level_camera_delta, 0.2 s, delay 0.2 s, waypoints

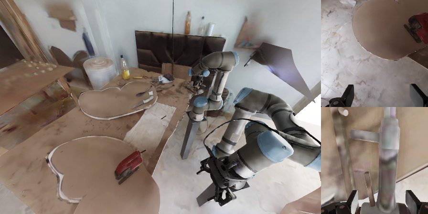R 476 938 1331, 0 100 0, 84 0 54, 77. L 174 575 134, -48 87 -11, -23 0 97, 88. Camera 1005, 0 70 72, 100 0 0

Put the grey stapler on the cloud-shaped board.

R498514504500498500499 L500500500
